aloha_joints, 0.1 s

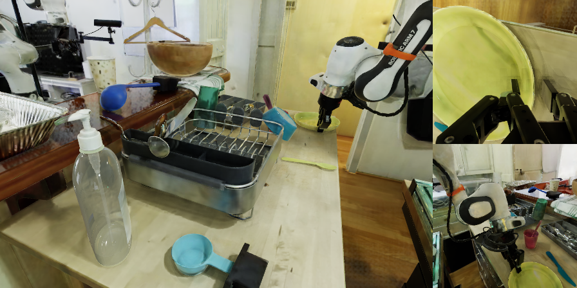R joints -42 15 -5 -139 -52 168 -8, 382 -387 24, 7 -36 -93, -18 91 -37, 29. Camera 392 585 378, 37 -81 -45, -91 -42 2
[-0.734, 0.255, -0.090, -2.422, -0.911, 2.926, -0.145, 0.34]

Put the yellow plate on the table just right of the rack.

[-0.729, 0.259, -0.090, -2.417, -0.916, 2.928, -0.136, 0.33]
